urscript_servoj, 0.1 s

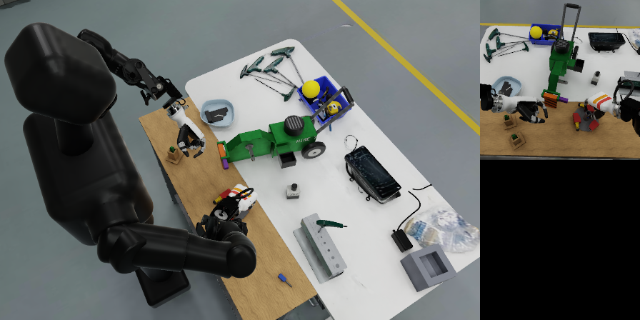R joints 62 -24 -25 94 -86 -26 -32, 335 -85 56, -19 47 -86, 92 38 1, 23, tips -40 128 184, -44 174 203, -47 126 145, -65 132 133, -87 137 128. L joints -44 47 -8 -94 43 -17 3, 268 87 160, -43 -89 -17, 81 -29 -50, 18, tips 36 111 196, 39 165 208, 41 119 149, 61 124 139, 84 127 136. Camera 92 -569 1270, 24 44 -86, 87 -49 0
servoj([1.0879, -0.4226, -0.4374, 1.6376, -1.4963, -0.4508, -0.5554]) # right
rq_move(193) # right
set_thumb([-0.040, 0.128, 0.184]) # right
set_index([-0.044, 0.174, 0.203]) # right
set_middle([-0.047, 0.126, 0.145]) # right
set_ring([-0.065, 0.132, 0.133]) # right
set_little([-0.087, 0.137, 0.128]) # right
servoj([-0.7604, 0.8125, -0.1482, -1.6322, 0.7423, -0.2884, 0.0606]) # left
rq_move(210) # left
set_thumb([0.036, 0.111, 0.196]) # left
set_index([0.039, 0.165, 0.208]) # left
set_middle([0.041, 0.119, 0.149]) # left
set_ring([0.061, 0.124, 0.139]) # left
set_little([0.084, 0.127, 0.136]) # left

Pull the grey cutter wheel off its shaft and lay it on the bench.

rq_move(255) # right
servoj([-0.7786, 0.8425, -0.1391, -1.7678, 0.8757, -0.2099, 0.0845]) # left
rq_move(199) # left
set_thumb([0.036, 0.112, 0.196]) # left
set_index([0.039, 0.164, 0.208]) # left
